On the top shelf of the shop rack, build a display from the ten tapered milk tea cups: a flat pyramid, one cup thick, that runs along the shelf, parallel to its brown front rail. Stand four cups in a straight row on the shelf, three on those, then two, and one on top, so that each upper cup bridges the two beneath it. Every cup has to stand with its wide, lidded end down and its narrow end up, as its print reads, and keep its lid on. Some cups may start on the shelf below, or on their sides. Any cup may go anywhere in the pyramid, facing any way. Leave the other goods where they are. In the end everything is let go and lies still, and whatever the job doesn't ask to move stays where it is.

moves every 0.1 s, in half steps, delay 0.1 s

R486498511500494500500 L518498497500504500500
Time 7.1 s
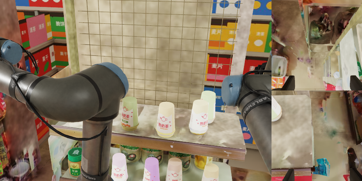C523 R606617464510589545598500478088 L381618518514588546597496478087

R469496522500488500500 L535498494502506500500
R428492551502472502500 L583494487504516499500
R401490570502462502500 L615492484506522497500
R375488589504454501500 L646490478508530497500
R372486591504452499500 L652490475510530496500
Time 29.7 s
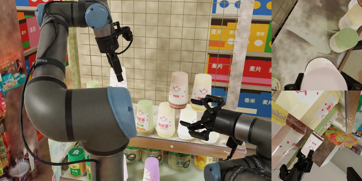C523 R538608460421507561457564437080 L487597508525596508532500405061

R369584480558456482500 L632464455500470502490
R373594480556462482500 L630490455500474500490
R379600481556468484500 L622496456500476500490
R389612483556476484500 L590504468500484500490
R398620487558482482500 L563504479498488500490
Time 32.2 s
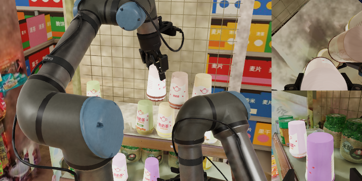C523 R528695488428525565567500574087 L521592496522597513555499416061

hold
R490504510 L500510498
R479508520 L500520498
R456516540 L500526498
R440522553 L500524498
R438520553 L500520498
R449518543 L500516498
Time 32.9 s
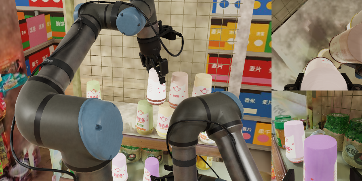C523 R520697495428525565567500574087 L521596496522597514555499416061

R468512528 L500508498500500500517
R477510520 L500504498500500500517
R490506510500500500460 L497502496500500500517
R492504503500500500460 L498500498500500500512
R498502500500500500460 L495486497
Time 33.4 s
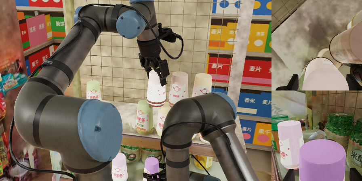C523 R514699501428525565567500574079 L521597496522597514555499416078

R498502500500500500460 L493472495
R500492498498500500460 L483452497500498500500
R498482498498500500460 L475446498502496498500
R492476489498498502460 L461450507501488496500
R484476480499496504490 L451460513501484494500
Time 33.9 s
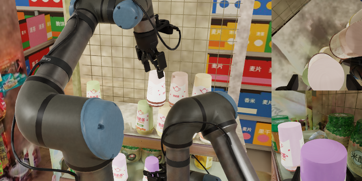C523 R514698500428526565567500574066 L517589496522596515556500417078

R466478445496490513490 L424472532502472489500
R449472418493484519490 L402482546506464487500
R435468385490476526490 L383508563508458488500
R433464374488472526490 L383526573509458492500
R436450367488470526490 L386546579509460494500
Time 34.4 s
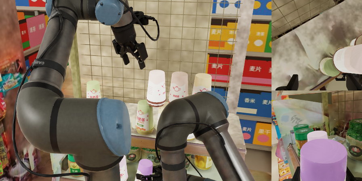C523 R504691484419518555557512581066 L497585506525594524574498433078

R443436370488468524490 L388554580510462496500
R455414396493470517490 L390564580510466498509
R463398419498474513490 L392566580510466498509
R479374459509482503490 L392566580510468498509
R490360479514486498490 L392566578511468496500
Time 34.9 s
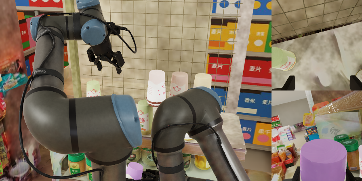C523 R493674461407508534535524590066 L472598524518591538590500457087

R513346504519494493490 L397564575511470496500
R524346512519498493490 L403564570511470494500
R539348515519504491490 L430546553508478497500
R545352514517504491490 L452534537504486497500
R554354509513508492490 L480514516
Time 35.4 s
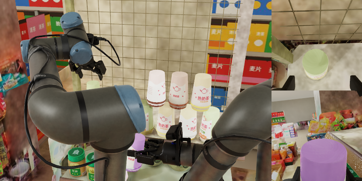C523 R497641461406510533533510594066 L451611539511587548597500477087

R556354508509510492490 L491508506
R560354506505514493490
R560354508503516495490
R562358507499520496490
R566358507498522498490
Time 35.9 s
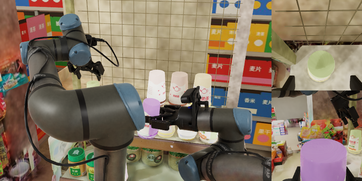C523 R510608463410513542543503590066 L450612541511587549598500479087

R571360510495524497490
R575364513494526499490
R580370527493530495490
R584376538493534495490
R588392564495538493490
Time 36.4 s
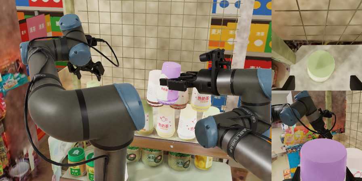C523 R527578467421518559560505579066 L450612540511587548598500479087

R589408582496538490490
R583442605498538488490
R575464613498536488490
R552492590499526492490
R533500563501518494490
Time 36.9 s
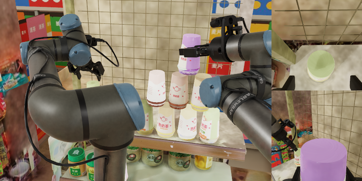C523 R545562488443525578581502559066 L450612540511587548598500479087

R513504528502508498490
R506498511
hold
hold
hold
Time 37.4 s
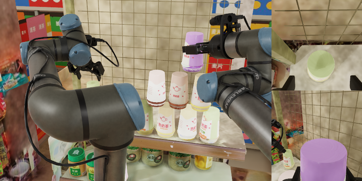C523 R548562493448525581584500554066 L450612540511587548598500479087

hold
R500508500 L501512508
R500518500 L502524514
R498524500 L505548530
R498524500 L507566539
R500520500 L509566539
R500516500 L507556531
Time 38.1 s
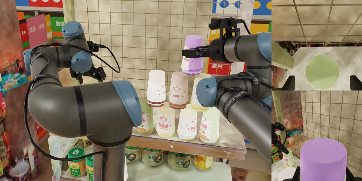C523 R548566493448525581584500554066 L451621546511587548598499479087

R500508500500500500517 L505536519
R500506500500500500517 L503528516
R500502500500500500517 L501512508500500500460
R500502498500500500514 L501506504500500500460
R508498486 L500500502500500500460
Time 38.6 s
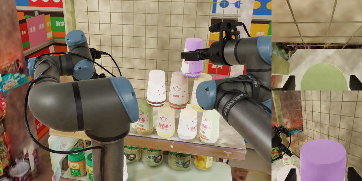C523 R548567493448525582584500554082 L452628550511587548598499479078

R516494475 L500500502502500502460
R520500454500496500500 L502486502502500502460
R518506442502494502500 L502472500500500500460
R504534420507486503500 L517440493500504500460
R490558410511480506500 L530418489500508500490
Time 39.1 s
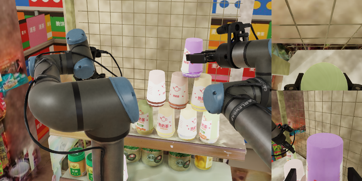C523 R551567484445524580583500556082 L452626550511587548598500479062

R467590404516470507500 L558392474502516502490
R454604409518466509500 L574382461500520500490
R434616422517462507500 L588376448502522500490
R427618434517462507500 L588380446500522500490
R412620452515458505500 L590382444502524500490
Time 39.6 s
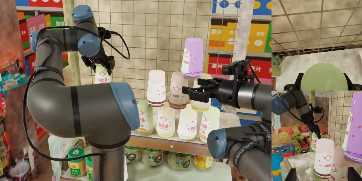C523 R542588465426511567567497574082 L466603542517587546594499467062

R408620463513458506500 L589382442502524500490
R402620474511458502500 L593384439502524500490
R403622478511460502500 L595386439502526502490
R404624484510466500500 L598394436500528502490
R408626486508470501500 L600402434500528500490
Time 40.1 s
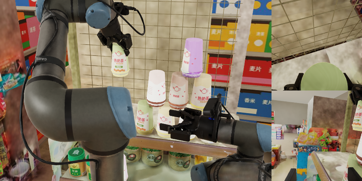C523 R521615457409502541540490591082 L487577529525587543586500449062

R413630491508478499500 L609418426500530500490
R418632496506482499500 L614428421502532500490
R424636505506492497500 L619450412502534500490
R427638513503500495500 L618460408502536500490
R438640527501510494500 L616482409500536500490
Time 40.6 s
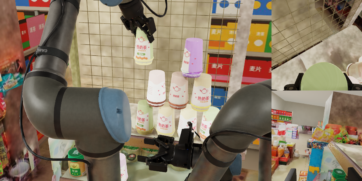C523 R502644456404501527527484595082 L512561511535587536571500430062

R444642538499516492500 L610486410500534500490
R461638558496526490505 L582500435500524500490
R470636570494532491505 L557500453500518500490
R488622593486538492505 L523502482500508500490
R496614604481540493500 L508500490
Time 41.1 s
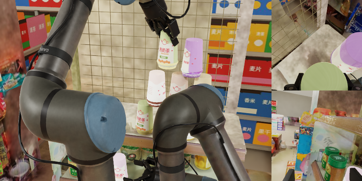C523 R492675468410508544542484589087 L532559496542587527555500417062

R506592615474542492500
R508582614470540491500
R510550592473528495500
R507528566479518498500
R505508528490508500500
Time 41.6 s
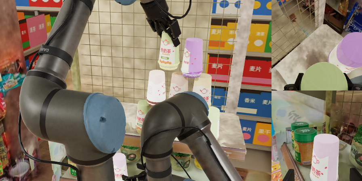C523 R493694492427523564565498576087 L532560495542587527554500416062

R500504512
R500500500
hold
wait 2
R490504510 L500508500
R479508518 L500518498
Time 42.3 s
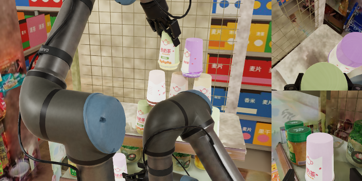C523 R493694495429525565567500574087 L532559495542587527554500416062

R456516540 L500524498
R442524553 L500524498
R441522555 L500520500
R451520543 L500518500
R466514528 L500510500500500500516
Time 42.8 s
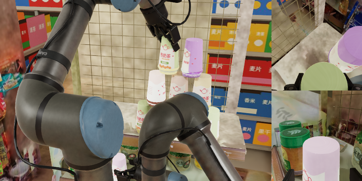C523 R483698504429525565567500574087 L532564495542587527554500416062

R475512521 L500504500500500500516
R490506510500500500460 L500500500500500500516
R495504505500500500460 L500500500500500500512
R500502502500500500460 L493488497
R500502502500500500460 L489476494
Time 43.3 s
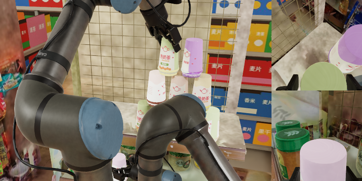C523 R479699507429525565567500574068 L532565494542587527554500416078

R500492500500500500460 L477458482
R500482498500500500460 L471452473
R503470483501498506460 L463458450
R505468469502496512490 L464468431
R514458429507492529490 L458486400498502500500
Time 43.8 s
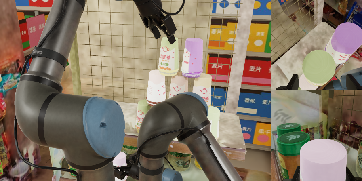C523 R479696506428524565567501574066 L526556488542587527554500416078

R522450397509488541490 L455494382
R538436371511484549490 L452500374
R546424370508482547490 L455498382500498500500
R550404380507480541490 L467500416
R550394390509480537490 L480502443
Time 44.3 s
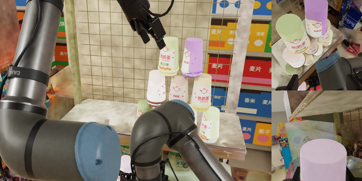C523 R486682482418494557556516581066 L516554462542587527554500416078

R545374411509480527490 L492502477
R540362428510484521490 L496502490
R536348451507486507490
R535346467506490501490
R543346480505494491490
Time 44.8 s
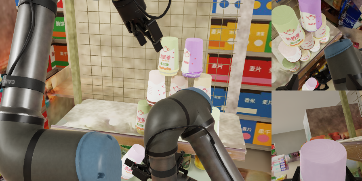C523 R496652464414478545541519589066 L514554457542587527554500416078

R548350483504498489490
R558362486502502486490
R560372485500504486490
R563382489497508484490
R564384493498510486490
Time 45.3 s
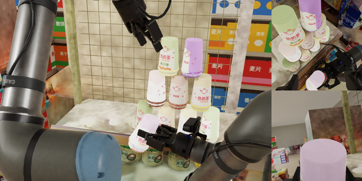C523 R507621461412486545543514589066 L514554458542587527554500416078

R565376501496514487490
R568368506496516489490
R569356510494520489490
R568356517494524491490
R566350517494524491490
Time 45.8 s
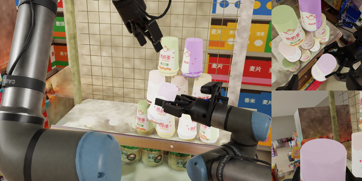C523 R522592462417497555555513583066 L514554458542587527554499416078

R562350518495524493490
R558348518492524491490
R552348521490524492490
R540346532490522490490
R531346539490520490490
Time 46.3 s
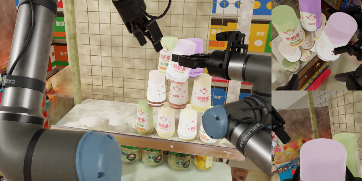C523 R535558467429507570570514570066 L514554458542587527554500416078

R513362563489518486490
R502378579489516484490
R494420603494516477490
R493450613497516474490
R500486595502512477490
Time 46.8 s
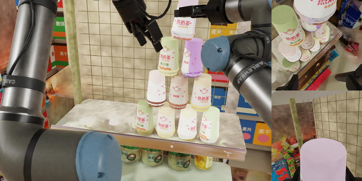C523 R538531483441521578581508558066 L514554458542587527554500416078

R504498570501508484490
R506506533503504491490
R502500514
hold
hold
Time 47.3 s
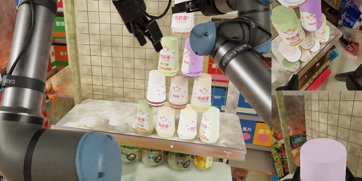C523 R538530495448525581584500554066 L514554458542587527554500416078

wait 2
R500508500
R500516500
R500522500
R502522498
R502518498
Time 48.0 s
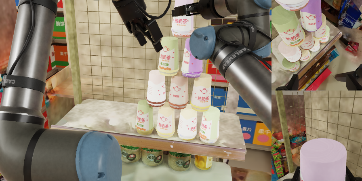C523 R538533495448525581584500554066 L514554458542587527554500416078

R500514498
R500506500500500500517
R500504500498500500517
R502500500498500500517
R502500500500500500514
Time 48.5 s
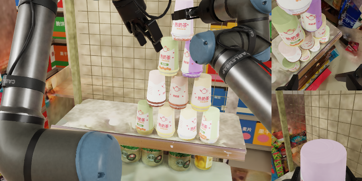C523 R538536495448525581584500554075 L514554458542587527554500416078

R507496491
R513492481
R530484460
R542476448
R555460442
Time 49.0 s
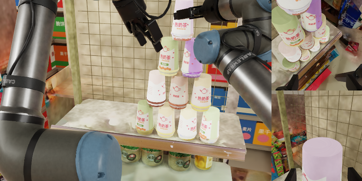C523 R541534491448525581584500554082 L514554458542587527554500416078

R557448445
R548456461
R532468474
R514486489
R505492495
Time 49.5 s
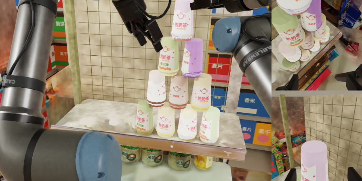C523 R551525481448525581584500554082 L514554458542587527554500416078

hold
hold
hold
hold
hold
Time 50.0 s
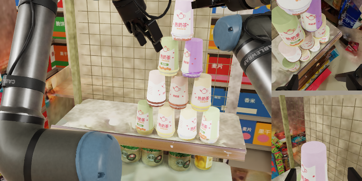C523 R552525481448525581584500554082 L514554458542587527554500416078

hold
hold
hold
hold
hold
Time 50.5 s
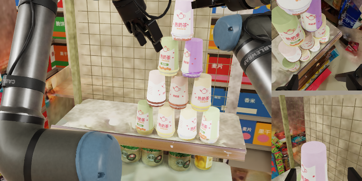C523 R551525481448525581584500554082 L514554458542587527554500416078

hold
hold
hold
hold
hold
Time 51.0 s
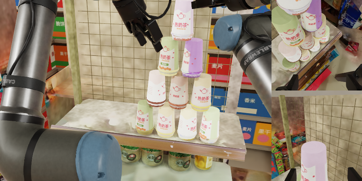C523 R551525481448525581584500554082 L514554458542587527554500416078

done
